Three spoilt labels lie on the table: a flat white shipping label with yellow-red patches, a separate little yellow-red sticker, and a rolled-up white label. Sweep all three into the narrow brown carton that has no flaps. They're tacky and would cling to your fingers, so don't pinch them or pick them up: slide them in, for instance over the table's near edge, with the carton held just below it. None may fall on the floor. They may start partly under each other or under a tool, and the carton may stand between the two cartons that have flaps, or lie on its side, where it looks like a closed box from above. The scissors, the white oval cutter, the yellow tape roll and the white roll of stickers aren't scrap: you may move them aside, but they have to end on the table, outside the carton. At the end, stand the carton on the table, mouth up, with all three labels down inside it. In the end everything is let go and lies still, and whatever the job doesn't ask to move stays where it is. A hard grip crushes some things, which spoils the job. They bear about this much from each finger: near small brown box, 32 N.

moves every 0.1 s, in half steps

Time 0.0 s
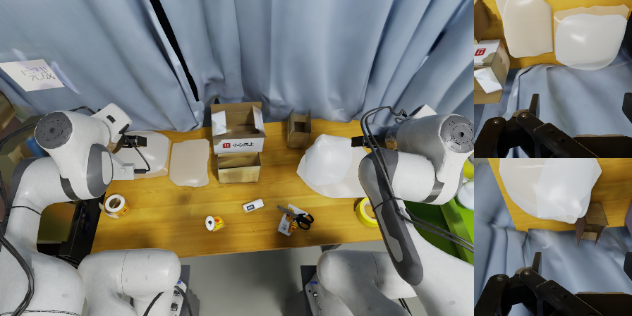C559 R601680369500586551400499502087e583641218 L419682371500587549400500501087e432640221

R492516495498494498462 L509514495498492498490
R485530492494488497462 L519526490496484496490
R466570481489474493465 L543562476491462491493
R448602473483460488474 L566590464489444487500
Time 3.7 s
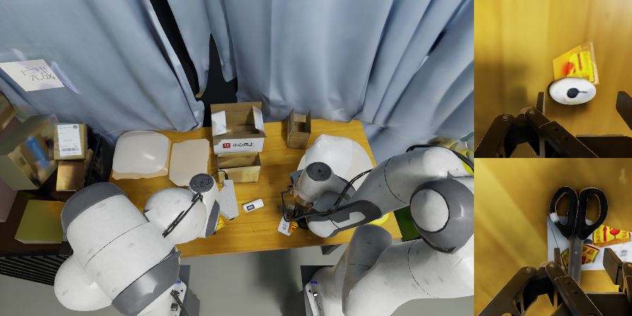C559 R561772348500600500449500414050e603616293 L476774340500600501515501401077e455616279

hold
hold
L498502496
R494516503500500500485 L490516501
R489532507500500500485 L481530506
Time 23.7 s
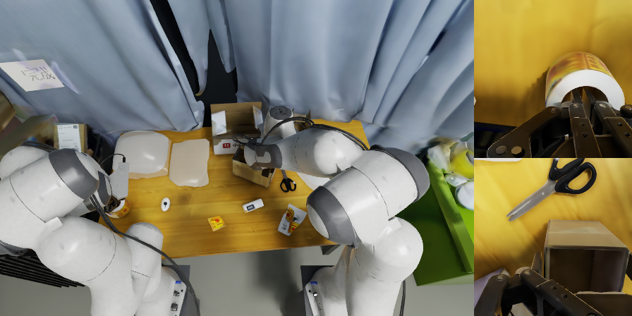C559 R536758391500600499460499409087e560620303 L380774359500600500514500401009e412618300

hold
hold
hold
hold
hold
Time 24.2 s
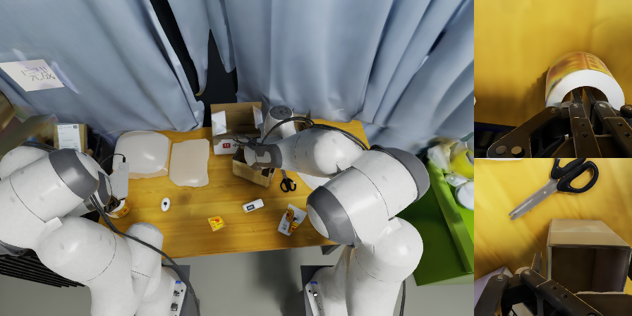C559 R536758392500600500460500409087e560620303 L380774359500600500514500401009e412618300

R500500496500500500479 L500500500500500500531
R500500496500500500479 L500500500500500500531
R500498496500500500482 L500500500500500500528
R500498496500500500491 L500500502500500500523
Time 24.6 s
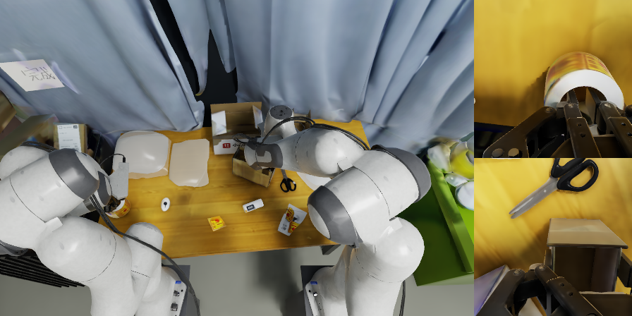C559 R535758392499600500460500409067e560620302 L380775359500600500514500401017e412618300

R503500494 L500480502500500500523
R503500494 L500458502500500500523
R503486492 L512432503500510500523
R503474490 L520408500500520504523
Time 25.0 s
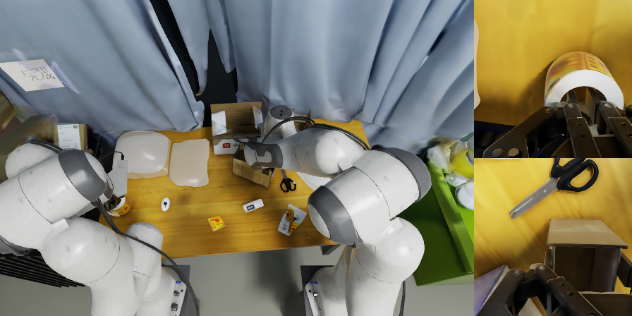C559 R535758392499600500460500409066e560620302 L381772360503600500516500401017e416617300

R500440462 L559420498499546506523
R497406431 L593440497501568508523
R479400381497500506500 L623466494501582508523
R467406344493496511500 L636482489501590508523
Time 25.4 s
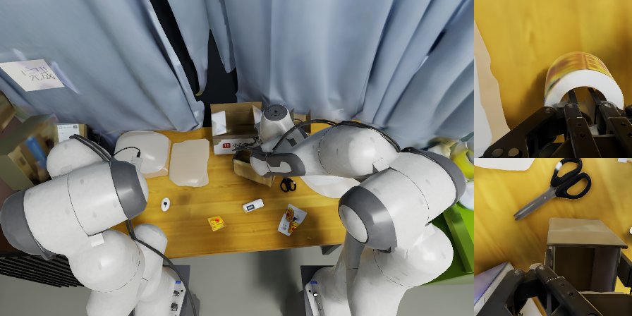C559 R536750388507600503462506408066e572616299 L393763363503600500491500400017e435614296

R456436315492488515500 L638490487501592506523
R451460306493482513500 L634492489501592506523
R451480306495478508500e642516448 L634492491502594504523
R456492309498478504500e605516452 L631492495502594504523
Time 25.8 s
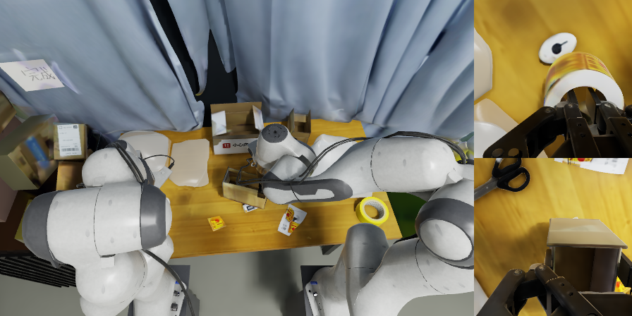C559 R526744359499600500473500404066e601615292 L418763362502600499443500418017e447614288

R462498317500476500500 L633494497502594504523
R467502324500476498500 L633494497504594502523
R467502328500476498500 L635496499502592502523
R465502328500476498500 L635496499502592502523
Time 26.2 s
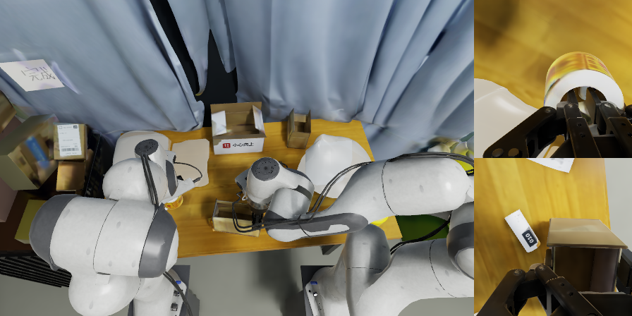C559 R518745332499600500488500401066e608617288 L439762362500600499412500452017e450615282

R459500325500476498500 L635496501502592500523
R457500323500478498500 L638494506502594500523
R460500335500480498500 L642496510500594498523
R462502350500482498500 L646500510498594498523
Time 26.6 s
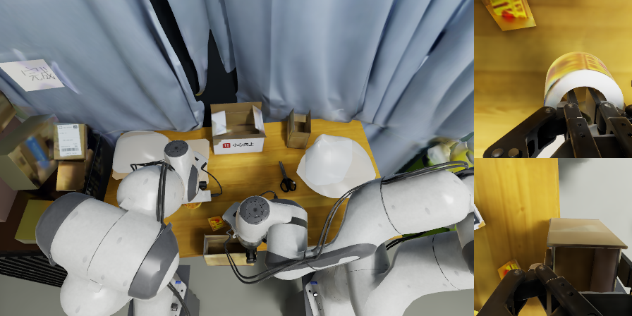C559 R511746307500600500503500400066e610617289 L460761362498600501400498496017e451615280

R471500389498488500500 L636512511498588498523
R478500421498492500500 L628522510496580496523
R488502459 L589548511497556494523
R494502479 L559572512497536492523
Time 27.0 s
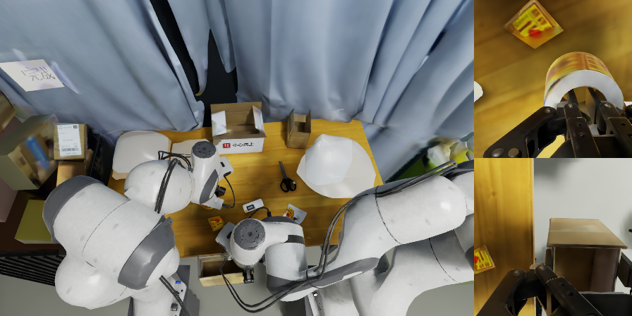C559 R508746295499600500510500401066e609617290 L474764362494600501406494533017e449615287

R497502490 L535572511497516490523
R497502492500506498500 L531564511495506485523e413520650
R497502492500506498500 L537544508496500482492
R497502492500506498500 L535524509496498483492
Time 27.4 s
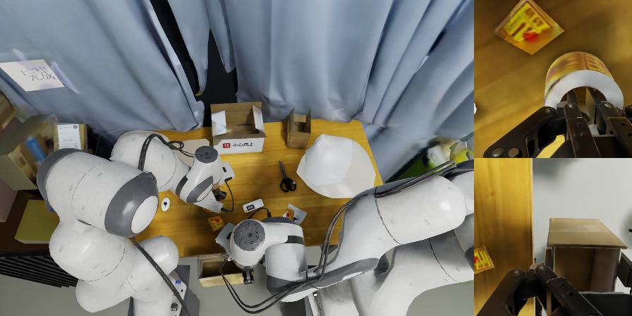C559 R508746295499600500510500400066e609617290 L475772363496600500407496537017e440616303

R497502494 L531510509499498488492
R496500496 L525502510503500492490
L521498512505500494490
R496498502 L517500510505500494500
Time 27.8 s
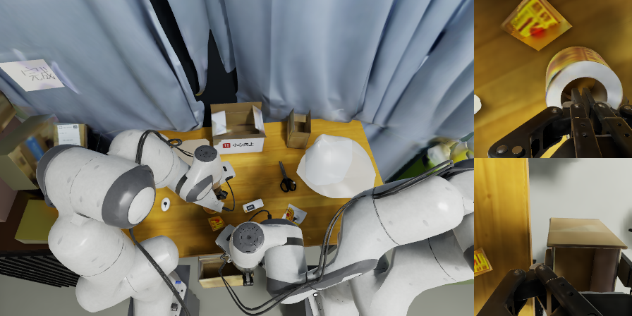C559 R508746294500600500508500400066e608617290 L477773363498600499407499537007e438617306

R496496504 L514502505
R498496504 L510504501
R498498504 L508504501
L506502499
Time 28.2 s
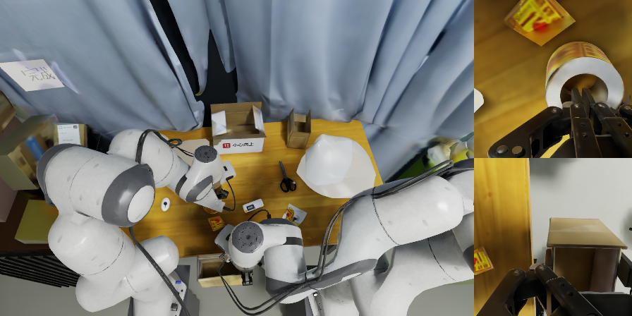C559 R507746294500600500508500400066e608617290 L478773364500600501407500536007e438617307

L504502498
L504500498
hold
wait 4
R502518500 L501504488
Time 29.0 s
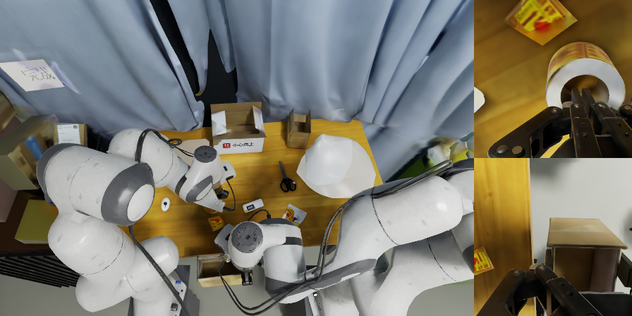C559 R507746294500600500508500400066e606616290 L478773364500600501407500536007e438617307

R502536502 L500506480
R502572502502502500500 L502510464498510500500
R502602502 L503512448500518502500
R506626503504502500500 L499508446500544502500
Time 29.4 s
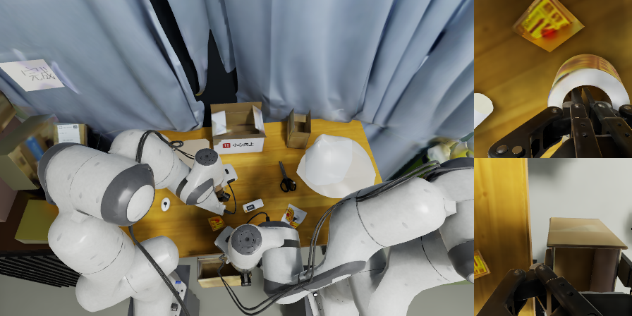C559 R507754294499600500507500400066e598615289 L481774361501600500409501541007e438617307

R508636503 L493506445500566502500
R508640505506502499500 L483504450500582504500
R506640505506502499500 L477506449501590506500
R504640504506504499500 L473508449501592506500
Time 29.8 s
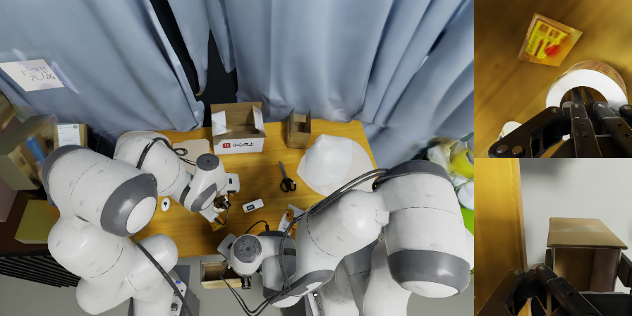C559 R507772294499600502505502400066e573615286 L484773356504600500431503572007e441616303

R504638504506504499500 L471508447501594508500
R501624512508500499500 L467510445501594508500
R496610518508498501500 L465510442501596510500
R495576530508500503500 L464512440501596512500
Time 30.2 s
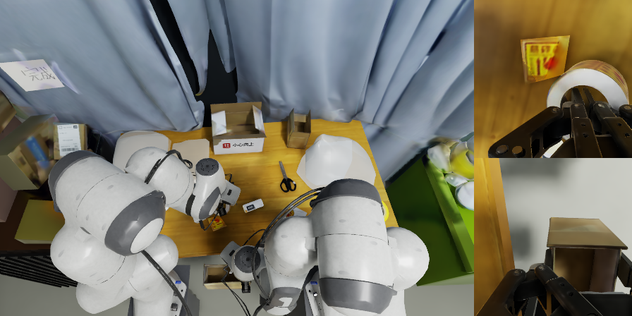C559 R508788295500600505503505400066e548622281 L485773353505600501470500595007e446615297

R494546538508502505500 L462512436501596512500
R495522534506502505500 L460514436499596512500
R495506528506502505500 L458514434497596512500
R496498518 L456516433495594512500
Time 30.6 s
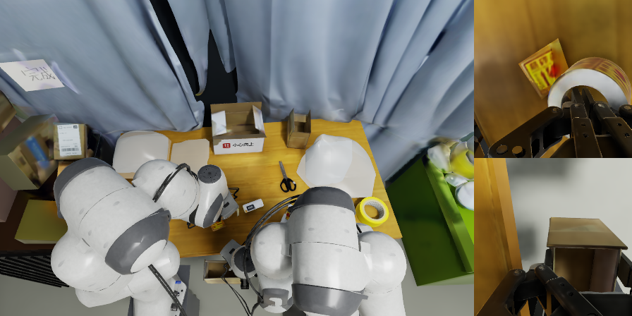C559 R507793299499600508500508400066e539627280 L486772349505600504517496598007e448615292

R499494510 L454516431495594514500
R500494504 L453516429493594513500
R502496504 L451516427493594513500
R504496504 L447518424493594513500
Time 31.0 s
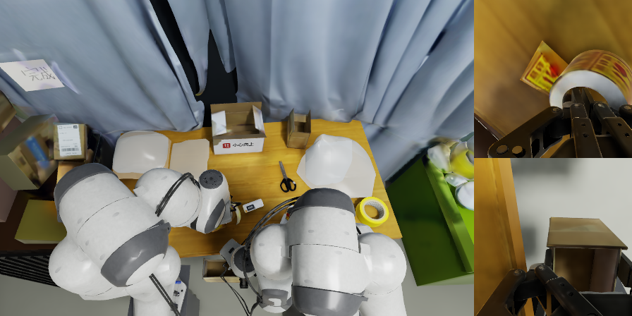C559 R506793299498600509500509400066e539627280 L488772345505600504560493580007e449615288

R506498503 L446520420493594513500
R508498501 L443520404488574517500
R508498499 L440522390484554519500
R506498499 L440522374476532522500
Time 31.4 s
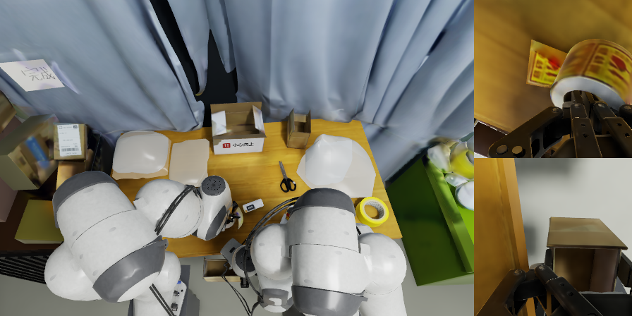C559 R507793300498600509501509400066e539627280 L490771340505600505582493557007e449615284

R500500500 L500500500500500500500
R500500500 L500500500500500500500
L495504508
L489506505
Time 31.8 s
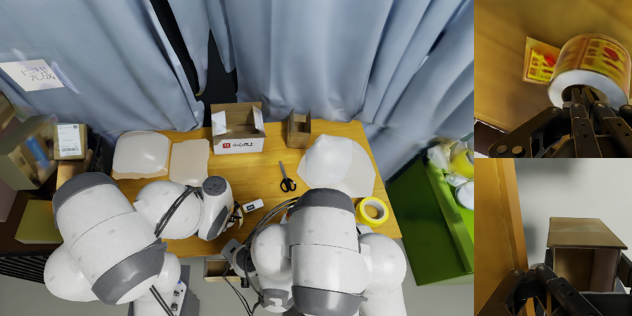C559 R507793300498600509501509400066e539627280 L491771341506600505582492556007e449615283

L489506505
L489504505
L488504503
L488502503
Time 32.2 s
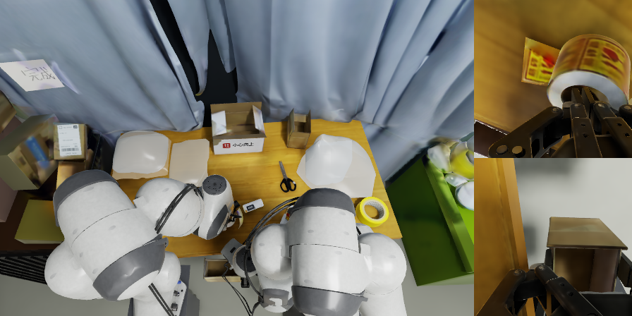C559 R507793300498600509501509400066e539627280 L491771341506600505582492556007e449615284

L488502503
L488502503
L490502501
L492502497
